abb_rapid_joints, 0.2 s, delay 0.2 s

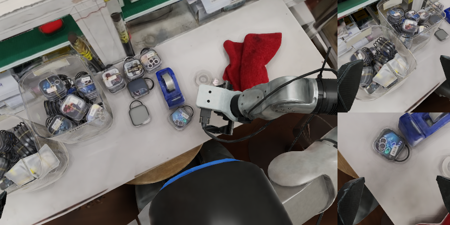R joints -44 -81 49 -47 85 51 -9, 187 -103 87, 24 42 -87, 85 -52 -1, 80. L joints 56 71 89 -3 -47 41 -82, 166 349 254, 69 -41 -59, -50 -87 2, 82. Camera 101 30 719, 18 -7 -98, -34 -94 0
T_ROB_R: MoveAbsJ [-44.3,-81.3,49.0,-47.0,85.2,51.2,-8.7], vmax, fine, tool0;
T_ROB_R: g_MoveTo 80.2;
T_ROB_L: MoveAbsJ [55.7,70.5,88.6,-3.4,-46.7,41.3,-81.7], vmax, fine, tool0;
T_ROB_L: g_MoveTo 82.2;

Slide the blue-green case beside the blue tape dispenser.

Stop;
